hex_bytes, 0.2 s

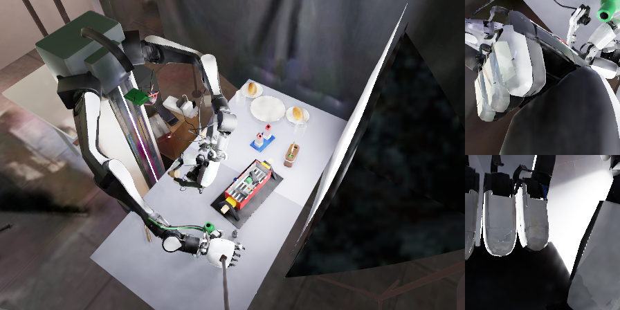R -9 1113 363, 45 50 74, -85 0 52, 55, tips 31 110 74, 34 28 80, 22 74 4, 40 70 -7, 51 71 -24. L -192 852 502, -88 -21 -42, 12 76 -63, 25, tips 35 -94 82, 36 -42 83, 20 -70 21, 33 -71 6, 48 -69 -7. Camera 1161, 0 83 56, 100 0 0

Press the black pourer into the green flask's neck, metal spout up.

80080881E8008008006168008008008008008008008008008008008008008008008097FB807805817801FFF800800800800800800800800800800800800800800800
